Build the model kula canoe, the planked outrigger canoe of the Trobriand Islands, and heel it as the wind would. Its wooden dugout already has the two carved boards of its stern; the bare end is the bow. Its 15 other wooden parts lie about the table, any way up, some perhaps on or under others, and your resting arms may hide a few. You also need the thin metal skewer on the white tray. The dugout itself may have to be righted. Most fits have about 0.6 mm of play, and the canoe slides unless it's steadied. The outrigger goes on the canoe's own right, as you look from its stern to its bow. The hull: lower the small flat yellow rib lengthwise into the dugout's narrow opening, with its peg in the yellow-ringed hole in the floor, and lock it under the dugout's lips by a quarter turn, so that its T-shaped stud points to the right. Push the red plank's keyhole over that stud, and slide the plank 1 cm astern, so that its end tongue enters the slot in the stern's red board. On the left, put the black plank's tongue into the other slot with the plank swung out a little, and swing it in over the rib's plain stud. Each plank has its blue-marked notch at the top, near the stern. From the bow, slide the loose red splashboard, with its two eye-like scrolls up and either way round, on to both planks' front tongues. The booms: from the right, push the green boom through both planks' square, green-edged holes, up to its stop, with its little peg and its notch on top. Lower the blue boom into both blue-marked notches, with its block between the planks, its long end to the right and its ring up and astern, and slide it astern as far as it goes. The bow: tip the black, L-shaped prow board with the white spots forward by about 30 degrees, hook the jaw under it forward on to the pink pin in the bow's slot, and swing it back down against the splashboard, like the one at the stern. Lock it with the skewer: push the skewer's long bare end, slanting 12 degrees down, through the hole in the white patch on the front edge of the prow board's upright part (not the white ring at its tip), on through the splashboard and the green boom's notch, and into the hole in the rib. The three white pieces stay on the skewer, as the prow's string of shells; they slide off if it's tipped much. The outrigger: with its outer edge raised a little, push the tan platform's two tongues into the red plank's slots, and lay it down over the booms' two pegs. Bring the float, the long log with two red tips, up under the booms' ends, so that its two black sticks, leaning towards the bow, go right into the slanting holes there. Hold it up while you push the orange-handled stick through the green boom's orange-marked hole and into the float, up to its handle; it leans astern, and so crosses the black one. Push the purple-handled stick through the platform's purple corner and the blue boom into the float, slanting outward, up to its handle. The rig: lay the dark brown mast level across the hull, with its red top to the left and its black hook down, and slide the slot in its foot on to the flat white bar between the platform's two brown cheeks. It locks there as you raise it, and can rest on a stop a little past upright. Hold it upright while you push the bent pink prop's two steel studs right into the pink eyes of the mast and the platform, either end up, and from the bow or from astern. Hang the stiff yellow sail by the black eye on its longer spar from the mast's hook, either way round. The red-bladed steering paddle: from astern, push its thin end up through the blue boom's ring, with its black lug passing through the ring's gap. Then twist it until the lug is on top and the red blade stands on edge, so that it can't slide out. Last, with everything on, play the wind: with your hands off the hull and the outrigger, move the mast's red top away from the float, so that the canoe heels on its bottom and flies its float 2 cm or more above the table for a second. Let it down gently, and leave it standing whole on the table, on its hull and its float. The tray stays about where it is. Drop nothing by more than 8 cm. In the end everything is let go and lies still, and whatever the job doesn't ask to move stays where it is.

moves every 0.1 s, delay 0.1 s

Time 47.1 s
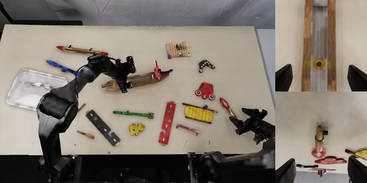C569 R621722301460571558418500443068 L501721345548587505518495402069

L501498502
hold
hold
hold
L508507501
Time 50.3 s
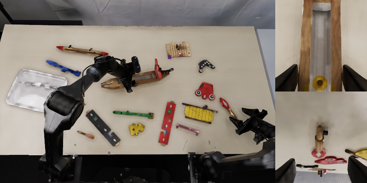C569 R621722301460571558418500443068 L507724347550587505518496402054

L500497501
hold
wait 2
R496500503499494495500 L500500502500492500490
R492499507497487490500 L500499504500485500490
R490499509497482486500 L500499504500479500490
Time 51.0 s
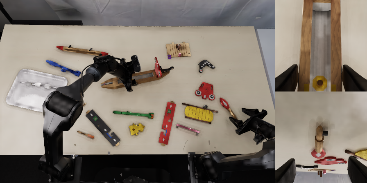C569 R620722301460572557419501441068 L507722348550586507522495403054

R490497511497479484500 L501500506501476500490
R491496511497479483500 L501500506501475500490
R492495512498479482500 L500500507501475499490
R493495512499480482500 L500500507501476499490
R493494513499480482500 L499500508501477499490
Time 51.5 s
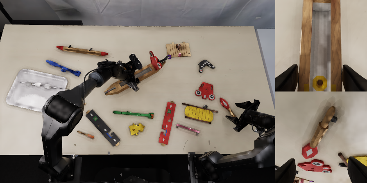C569 R615721305461582542440512421068 L506721349544587522552495415054

R494492514500480482500 L500500508502478499490
R494491515501480482500 L500500507502479499490
R494490516501480482500 L501500507503480499490
R494489517502479481500 L501500507503481499490
R494487518503479481500 L502500507503481499490
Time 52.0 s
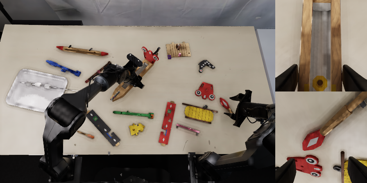C569 R611719310470590532467521408068 L505722351534588533576495435054

R494486519504480481500 L502500507503481498490
R493485520504480481500 L503500507502481498490
R493484521505480481500 L504501508502481498490
R491483522506480482500 L503503507501480499490
R490482522506480482500 L502505506501478500490
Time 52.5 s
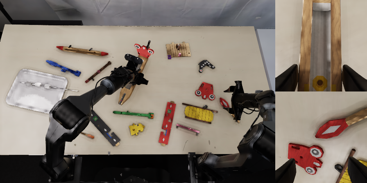C569 R607715316482594528499528404068 L503721353524587543591495460054

R487483522506479482500 L502506506501478500490
R486484522506479483500 L502507506501478500490
R483486522506479483500 L501507505501478500490
R481487522506478484500 L500507505500478501490
R478489521506477484500 L500507505500478501490
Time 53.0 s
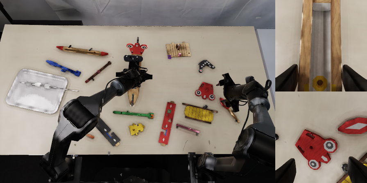C569 R600711323494595529532530410068 L503722355508587549600495492054

R476491520506477485500 L500507505500478501490
R474494518505477485500 L499506503501485501490
R473497517504477486500 L499505502501493502490
R471499515504477486500 L499504501
R469501514504476487500 L500503502
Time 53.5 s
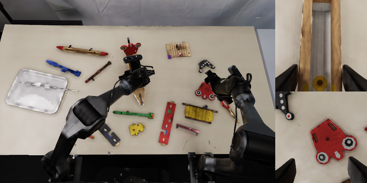C569 R590710329501595532563524426068 L502724355497587549598494517054

R468503513504476488500 L500503502501502502490
R466505511503476488500 L500503502501502502490
R465507509503476489500 L500503501
R464507508503476489500
R462506506504475489500
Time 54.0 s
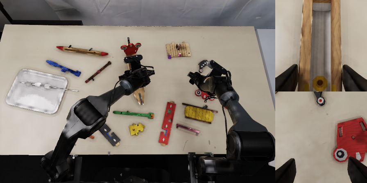C569 R576711334505593537586515452068 L502724356496587550599496516054

R461506505504475490500
R460506504505475490500
R459506503505475491500
R460505501505476492500
R464504500504479493500
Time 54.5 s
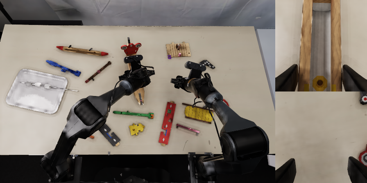C569 R561713335503590543598505483068 L502724356495587550599496516054

R470504500504482494500
R481503500503488496500
R484503500502490497500
R484503499502491497500
R484503498502491497500
